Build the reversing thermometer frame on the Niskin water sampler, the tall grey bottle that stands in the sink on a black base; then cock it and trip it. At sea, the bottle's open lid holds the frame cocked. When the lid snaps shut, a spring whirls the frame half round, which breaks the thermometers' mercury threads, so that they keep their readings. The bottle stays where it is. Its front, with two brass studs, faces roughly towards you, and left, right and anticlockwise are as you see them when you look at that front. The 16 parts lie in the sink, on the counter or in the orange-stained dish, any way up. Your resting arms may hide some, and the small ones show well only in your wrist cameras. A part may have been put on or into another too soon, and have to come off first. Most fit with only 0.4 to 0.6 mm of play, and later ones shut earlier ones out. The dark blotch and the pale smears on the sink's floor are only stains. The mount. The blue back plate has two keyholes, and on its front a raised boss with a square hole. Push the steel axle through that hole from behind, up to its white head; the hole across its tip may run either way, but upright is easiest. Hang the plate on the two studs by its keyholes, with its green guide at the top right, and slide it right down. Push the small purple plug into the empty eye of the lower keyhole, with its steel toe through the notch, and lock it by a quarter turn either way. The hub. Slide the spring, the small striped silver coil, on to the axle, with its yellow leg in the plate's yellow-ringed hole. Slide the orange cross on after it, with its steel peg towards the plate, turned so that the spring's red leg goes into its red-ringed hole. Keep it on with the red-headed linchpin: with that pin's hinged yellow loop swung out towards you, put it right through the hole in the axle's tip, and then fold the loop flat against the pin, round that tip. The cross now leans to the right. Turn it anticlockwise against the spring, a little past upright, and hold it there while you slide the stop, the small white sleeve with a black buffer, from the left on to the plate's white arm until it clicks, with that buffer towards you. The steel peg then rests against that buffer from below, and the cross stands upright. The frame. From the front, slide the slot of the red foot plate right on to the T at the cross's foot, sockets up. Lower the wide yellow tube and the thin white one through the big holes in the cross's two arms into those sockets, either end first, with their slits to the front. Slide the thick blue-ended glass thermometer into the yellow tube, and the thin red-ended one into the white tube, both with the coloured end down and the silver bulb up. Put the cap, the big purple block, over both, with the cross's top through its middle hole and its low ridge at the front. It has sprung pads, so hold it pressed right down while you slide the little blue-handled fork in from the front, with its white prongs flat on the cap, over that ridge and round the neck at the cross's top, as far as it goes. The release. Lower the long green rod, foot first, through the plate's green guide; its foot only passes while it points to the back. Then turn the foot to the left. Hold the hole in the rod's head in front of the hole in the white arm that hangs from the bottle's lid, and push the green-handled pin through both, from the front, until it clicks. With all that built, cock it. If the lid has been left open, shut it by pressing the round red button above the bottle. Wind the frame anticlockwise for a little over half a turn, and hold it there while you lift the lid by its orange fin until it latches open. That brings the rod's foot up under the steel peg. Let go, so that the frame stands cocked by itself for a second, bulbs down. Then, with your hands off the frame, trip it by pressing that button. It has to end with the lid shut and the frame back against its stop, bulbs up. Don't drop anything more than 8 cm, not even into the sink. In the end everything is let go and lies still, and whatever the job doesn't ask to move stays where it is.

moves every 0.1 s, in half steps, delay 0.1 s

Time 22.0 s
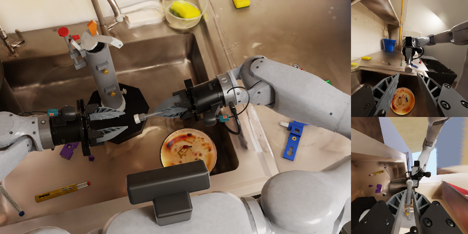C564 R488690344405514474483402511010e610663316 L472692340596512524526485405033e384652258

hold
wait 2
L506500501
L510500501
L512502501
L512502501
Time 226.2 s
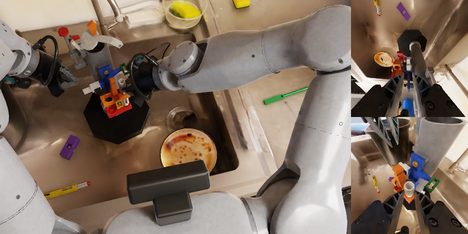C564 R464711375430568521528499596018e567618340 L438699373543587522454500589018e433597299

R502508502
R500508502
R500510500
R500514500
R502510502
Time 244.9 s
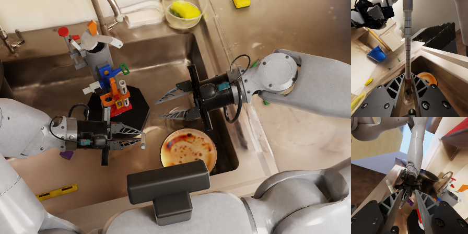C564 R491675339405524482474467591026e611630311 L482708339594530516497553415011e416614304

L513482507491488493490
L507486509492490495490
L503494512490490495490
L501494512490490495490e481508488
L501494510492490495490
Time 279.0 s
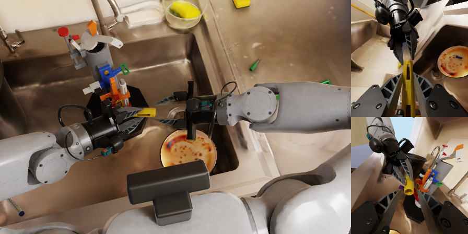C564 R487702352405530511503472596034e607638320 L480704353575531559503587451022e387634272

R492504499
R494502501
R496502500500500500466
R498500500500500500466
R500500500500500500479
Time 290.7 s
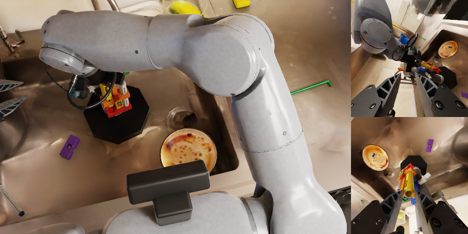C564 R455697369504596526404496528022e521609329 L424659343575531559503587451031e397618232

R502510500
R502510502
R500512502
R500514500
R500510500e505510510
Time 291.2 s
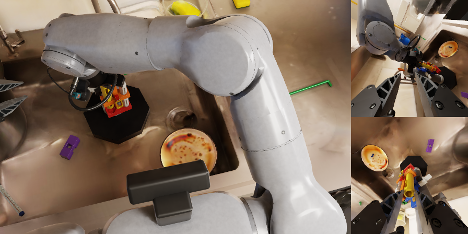C564 R455700369504596526404496528022e521610330 L424659343575531559503587451031e397618232

R502510500e507510513
R502510500
R500512500
R500510500
R502510500
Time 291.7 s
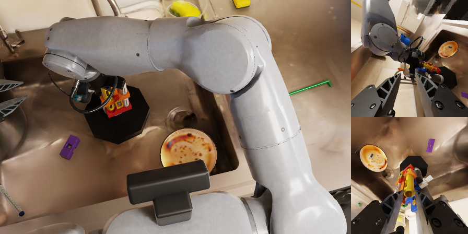C564 R455702369504596526404496529022e521612331 L424659343575531559503587451031e397618232

R502512500
R500512502
R500510500
R500510500e505510510
R502510500e507512511
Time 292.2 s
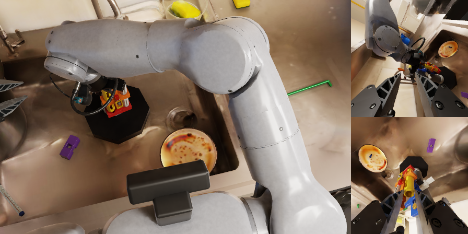C564 R455704369504596527404496528022e521613332 L424659343575531559503587451030e397618232

R502510500
R500508500
R500506500
R500506502
R500510502
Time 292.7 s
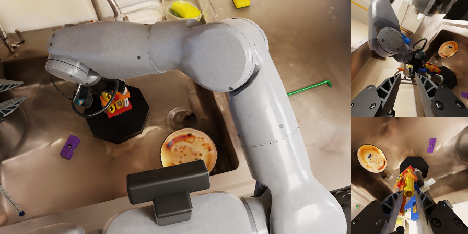C564 R455706369504596526404496529022e521615333 L424659343575531559503587451030e397618232

R500512500
R502508500
hold
hold
R500500500
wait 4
R502498498
R502498498500500500514
R500500500500500500509
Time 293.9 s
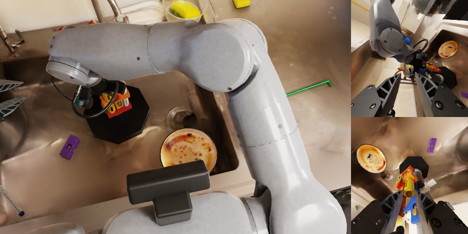C564 R455707369504596526404496528022e521615333 L424659343575531559503587451030e397618232

R500500500500500500507
hold
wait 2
R499470492
R497440484
R497414486500500502486
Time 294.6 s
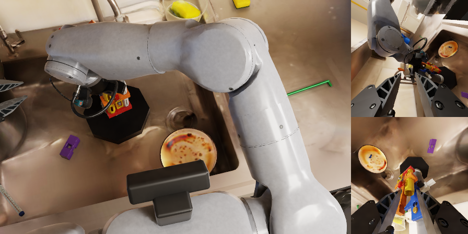C564 R455702367504596526404497528031e522613332 L424659343575531559503587451030e397618232

R499404492500500500486
R498438500502502500493
R498478504
hold
hold
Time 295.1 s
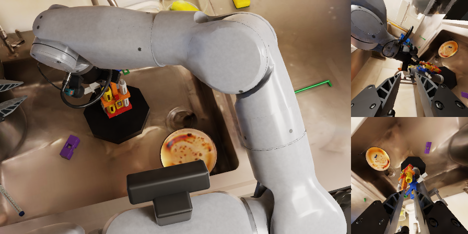C564 R455690366504596526404496529017e524609330 L424659343575531559503587451030e397618232

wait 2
R506510495498504500500e504502504
R524538478494512497500e511508513
R546574456488520495500e518518524
R568600436487524491500e525526530
R585606421487528487500e529530535
R596600414487528485500e531532535
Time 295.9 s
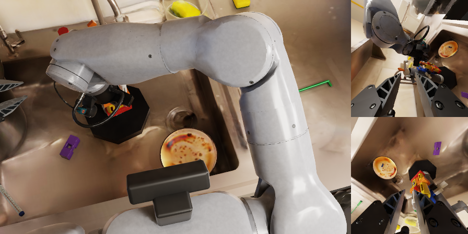C564 R467708354514597518412504547017e528612334 L424659343575531559503587451030e397618232

R593584418489524485500e529532531
R580562431491518487500e526528524
R550536454495510492500e517518515
R522514480496504496500e507508507
R505504494
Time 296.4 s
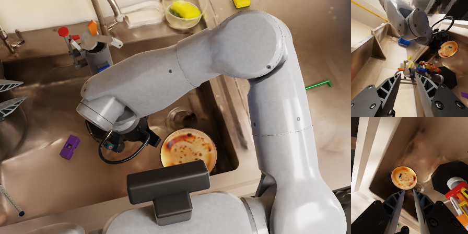C564 R483721340525596510420514558017e532618340 L424659343575531559503587451030e397618232

hold
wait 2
R508520503498504498500e497514506
R527570512495514490500e488550519
R555630519494526479500e475594532
R581672511492528471500e469626531
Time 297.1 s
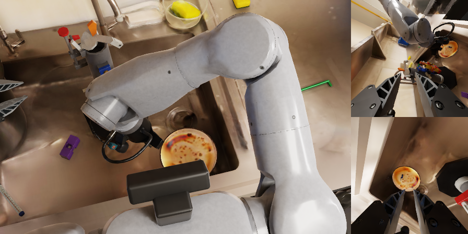C564 R489734343532595505428521566017e531627342 L424659343575531559503587451030e397618232

R599680494493524469500e472636522
R596654482496516472500e477620508
R566600480498508480500e484582501
R525544486499502492500e492538497
R502510498
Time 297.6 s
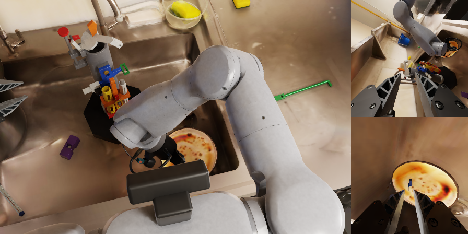C564 R507764341550586496443536574017e526650346 L424659343575531559503587451030e397618232

hold
hold
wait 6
R510522501500498498500
R520542504
R528548496
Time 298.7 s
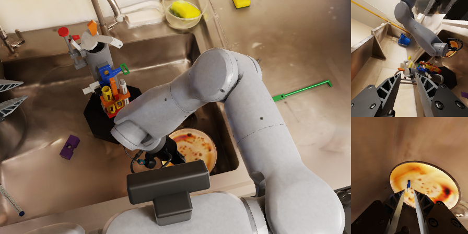C564 R508768343551586498442536573017e526652345 L424659343575531559503587451030e397618232

R527542494
R520528496e496514498
R514518497e492506497
R508510499
R506508499
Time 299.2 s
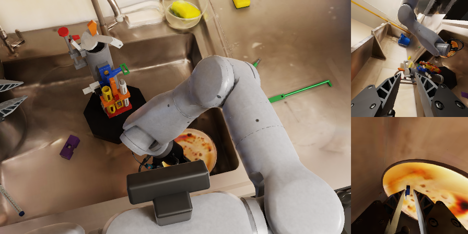C564 R512775342551586498442536573017e526657345 L424659343575531559503587451030e397618232

R506506497498498498483
R504502496498498498483
R502500496498500500494
R502502498498500500494
R504502498500500500494
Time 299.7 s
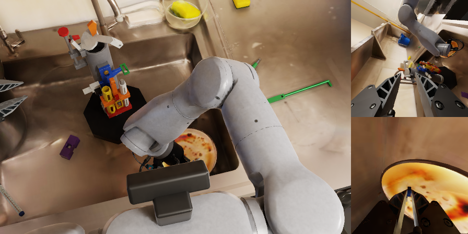C564 R512775342551586498442537573007e525656345 L424659343575531559503587451030e397618232

R502488498
R500474498
R496454500
R496442498
R498462500e494460497
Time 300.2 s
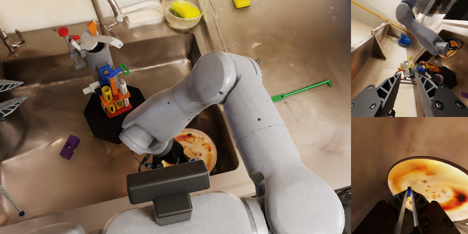C564 R512768342551586498441536572007e526652345 L424659343575531559503587451030e397618232

R500486500e492480497
R504498502
hold
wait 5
L498516500496500504500e500498504
L492560497485498515500e501490514
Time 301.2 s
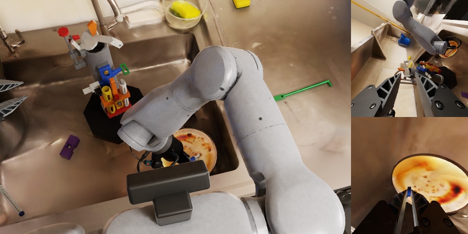C564 R512766342551586498442536573007e525648345 L424660343574532559502587450030e397617233

L481618488469496529500e502478526
L470664473456496542500e502468542
L458690452449500554500e503464558
L448696429447506560500e502466570
L437688414448514564500e503472583
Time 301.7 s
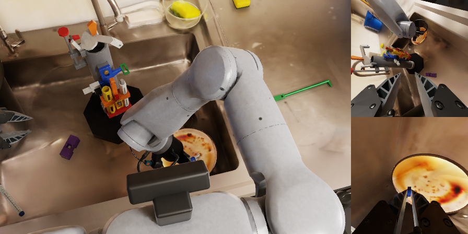C564 R512766342551586498442536573007e525648345 L413702334549578539471557423030e397612244

L432668406452520564500e502480591
L435640410459526559500e502488591
L447612421468530549500e501498586
L459586440477530538500e502506574
L476560458484524527500e501508558
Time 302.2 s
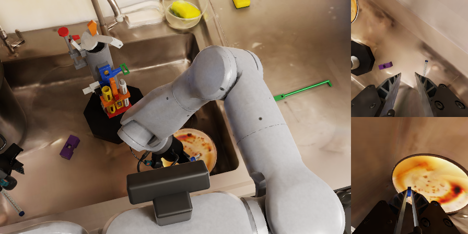C564 R512766342551586498442536573007e525648345 L396735315506600505437508423030e397609262

L490534475489516515500e501506536
L499514488494508505500e501502516
L500504498
hold
hold
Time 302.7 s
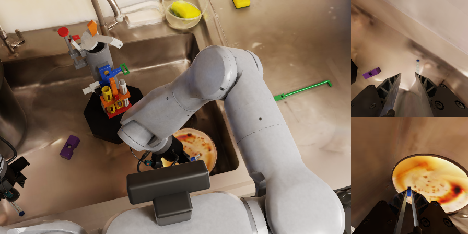C564 R512766342551586498442536573007e525648345 L395740312500600500431500428030e396612268

hold
L492512503e492512499
L475544508502504498500e472544502
L456582502e452582496
L441604483e447602485
L441602465498494498500e458598476
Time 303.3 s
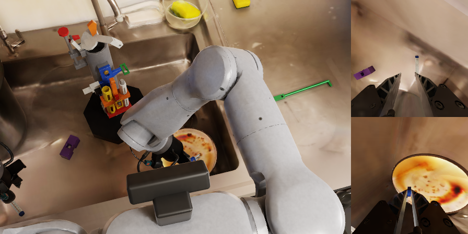C564 R512766342551586498442536573007e525648345 L386753312499600501429500430030e391621268

L457572462498492500500e474566478
L484532479e489530489
L498508498
hold
hold
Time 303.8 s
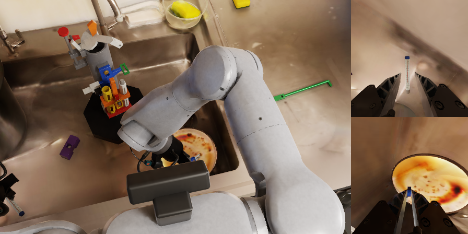C564 R512766342551586498442536573007e525648345 L380762308499600500431499428030e386632265

hold
L502504500
L502506500
L500508500
L500508500
L500508500
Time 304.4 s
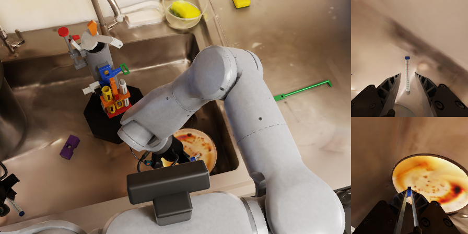C564 R512766342551586498442536573007e525648345 L380763308499600500431499428030e386633265

L500508500
L500508500
L500508500
L500508500
L500506500
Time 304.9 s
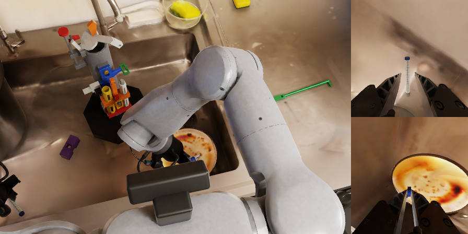C564 R512766342551586498442536573007e525648345 L380765308499600500431500427030e386634266

hold
hold
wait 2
L502512500
L502524502
L502530500
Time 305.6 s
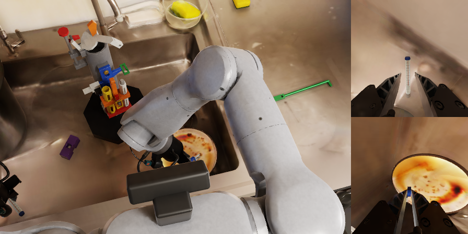C564 R512766342551586498442536573007e525648345 L380768308499600500431500427030e386636267

L502530500
L502520500
L502520500
L500524500
L500526498
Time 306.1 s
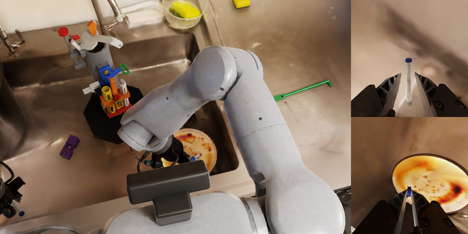C564 R512766342551586498442536573007e525648345 L381774309500600500431500427030e386640271

L500522498
L500518500
L500512500
L500508500
L500504500500502502469
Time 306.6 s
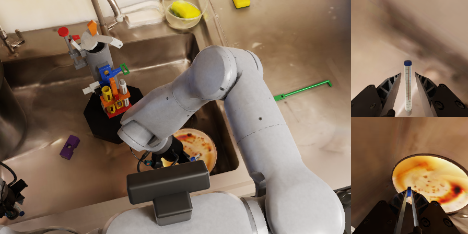C564 R512766342551586498442536573007e525648345 L380778308500600500431500427030e386643274

L500502500500502502470
L500502496498500500484
L503502494498500500485
L503502494500500500485
L503488494
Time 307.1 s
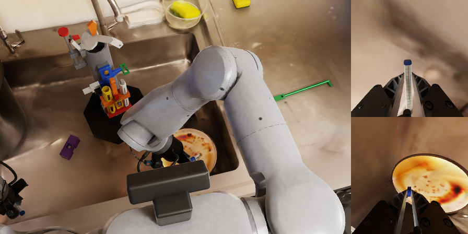C564 R512766342551586498442536573007e525648345 L380778309499600501431500428016e386642273

L503474494
L502452500
L502440502
L501460506
L501486506
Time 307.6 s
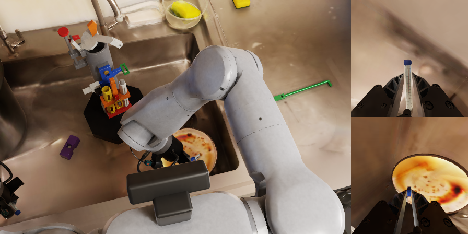C564 R512766342551586498442536573007e525648345 L380768309499600501431500427016e385638267

hold
L502500496
L502500496
L502500496
L502500496
L502500496
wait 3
L510500505498484500490
L517502510500468500490
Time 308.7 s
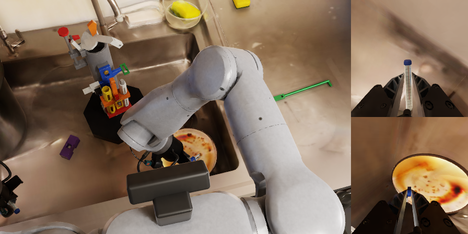C564 R512766342551586498442536573007e525648345 L381768309499600500438499422016e385638267

L523502514502466500490
L523504510500466500490
L523504512500464500490
L523504512500464500490
L523504512500464500490
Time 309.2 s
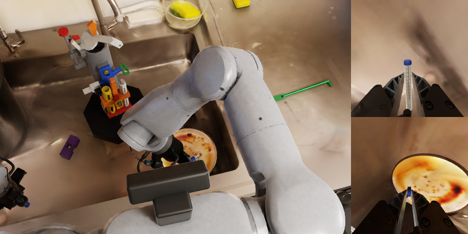C564 R512766342551586498442536573007e525648345 L387769312498600500467499406016e385640268

L523504510500464500490
L523504510500466500490
L523504510500466500490
L515502507500480500490
L513502507500484500490
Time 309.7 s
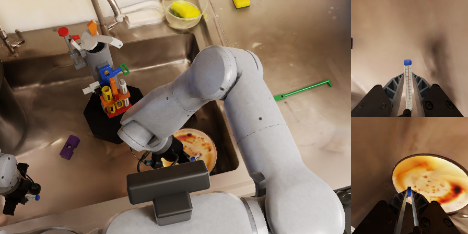C564 R512766342551586498442536573007e525648345 L391770314499600500492500400016e385642269

L515502507500476500490
L515502507500478500490
L513504507502480500490
L511508509502480500490
L511508507500482500490
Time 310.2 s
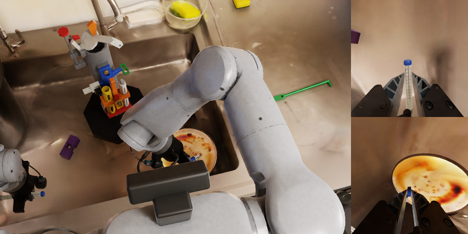C564 R512766342551586498442536573007e525648345 L395770315499600500513500401016e385643270

L508508505500484500490
L504508504500490500490
L500508502
L498508504500496502490
L500508504
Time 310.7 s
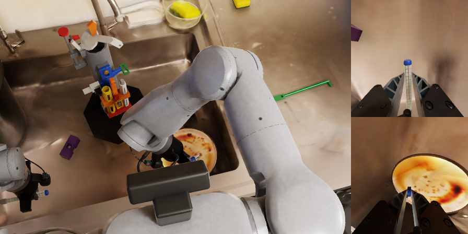C564 R512766342551586498442536573007e525648345 L396772316499600499522500402016e385645272

L500508502500498500490
L500508502500496500490
L500508504
L500508504502498502490
L498508502502496502490
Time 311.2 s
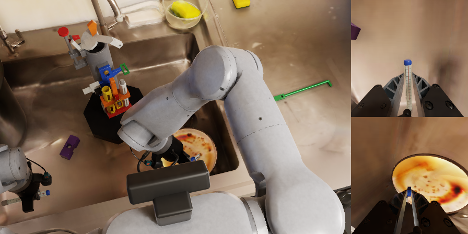C564 R512766342551586498442536573007e525648345 L396774316499600500524500403016e386646273

L500508500
L500508502500496500490
L500508504
L498508504
L498504502
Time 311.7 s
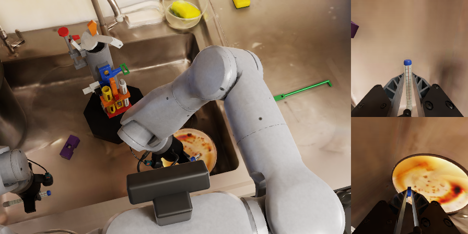C564 R512766342551586498442536573007e525648345 L396776316499600500526500404016e386647275

hold
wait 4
L500502504500498500490
L500506502
L500506500
L500504500
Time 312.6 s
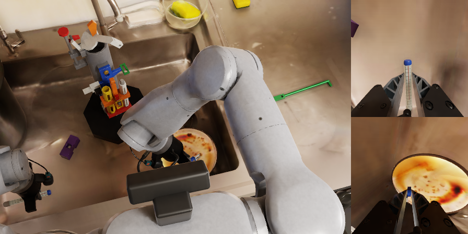C564 R512766342551586498442536573007e525648345 L396777316499600500527500404016e386647275

L500504500
L500504500
L500504500
L500504502
hold
